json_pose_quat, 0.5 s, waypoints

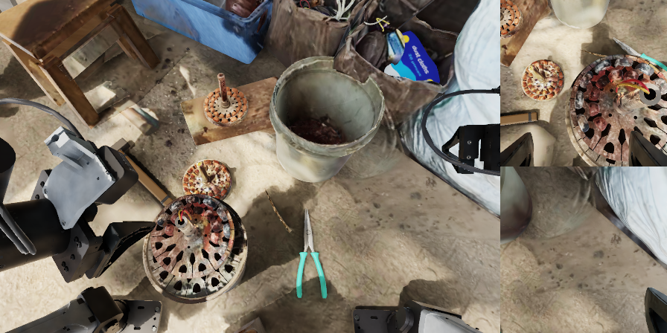R 278 -351 319, 48 -1 -88, 2 -100 2, 98. L 148 162 378, 44 -47 -77, -72 -69 1, 64. Camera 52 0 723, 42 3 -91, 4 -100 -2
{"right": {"position": [0.278, -0.351, 0.319], "rotation": [0.008, 0.969, 0.012, 0.247], "gripper": 0.098}, "left": {"position": [0.148, 0.162, 0.378], "rotation": [0.136, 0.865, -0.370, 0.311], "gripper": 0.064}}

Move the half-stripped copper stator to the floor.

{"left": {"position": [0.116, 0.138, 0.394], "rotation": [0.174, 0.822, -0.436, 0.321], "gripper": 0.059}}
